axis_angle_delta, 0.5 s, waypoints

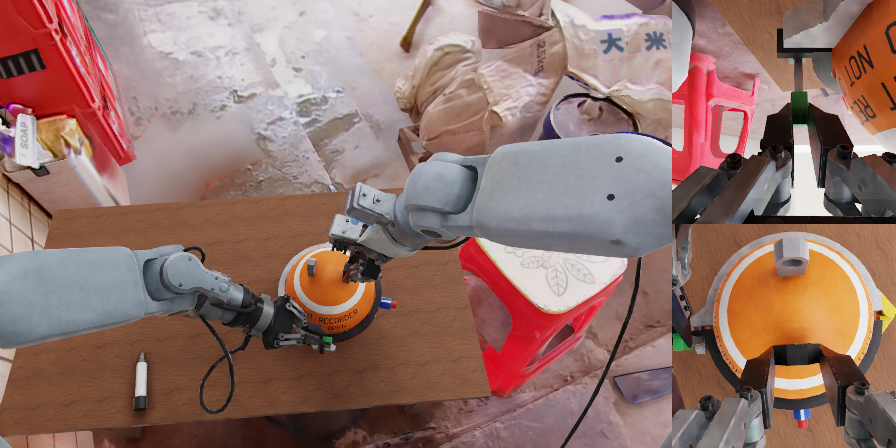R 424 -14 651, 10 36 -93, 96 -28 0, 29. L 324 33 583, -19 -75 -63, 97 -24 0, 10. Camera 103 31 1381, 50 -4 -87, -8 -100 0

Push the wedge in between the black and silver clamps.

right position: 0.0 0.0 0.0; gripper: 0.0
left position: 0.0 -0.1 -1.6; rotation: 0.96 -0.26 -0.02 1.4; gripper: 0.0
